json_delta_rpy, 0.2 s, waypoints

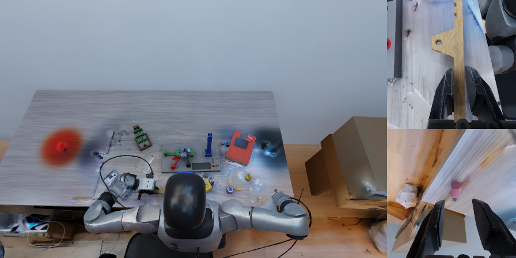R 103 -386 50, 19 -28 -94, 84 54 0, 33. L 142 166 45, -7 -71 -70, -99 11 0, 13. Camera -99 -28 1049, 50 3 -87, 2 -100 -2

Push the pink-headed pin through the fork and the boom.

{"right": {"position": {"x": -2.6, "y": 0.7, "z": -0.9}, "rotation": {"roll": -0.2, "pitch": 0.4, "yaw": 0.0}, "grip": 0.41}, "left": {"position": {"x": -0.2, "y": 0.0, "z": -0.1}, "rotation": {"roll": 0.1, "pitch": -0.1, "yaw": -0.3}, "grip": 0.00}}
